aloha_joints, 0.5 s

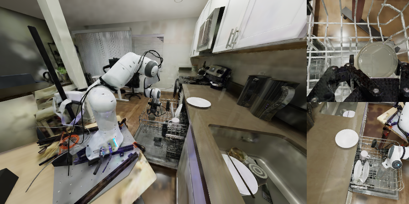R joints 4 50 19 -105 -25 115 -2, 434 151 -247, -48 -32 -82, -65 76 8, 68. Camera -19 -501 362, 53 72 -45, 81 -58 1
[0.067, 0.878, 0.332, -1.827, -0.435, 2.014, -0.030, 0.77]

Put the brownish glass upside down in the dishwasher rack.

[0.087, 0.899, 0.319, -1.817, -0.459, 2.039, -0.008, 0.33]
